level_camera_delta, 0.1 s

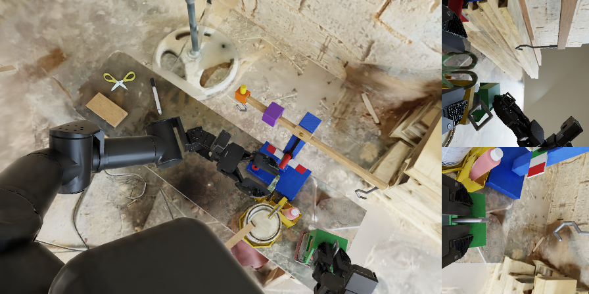R 294 819 21, 26 67 70, 93 1 -36, 12. L 144 792 196, 87 17 -46, -47 1 -89, 48. Camera 995, 0 93 36, 100 0 0

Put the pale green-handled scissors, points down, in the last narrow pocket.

R499504501500500500488 L499507499500500500489
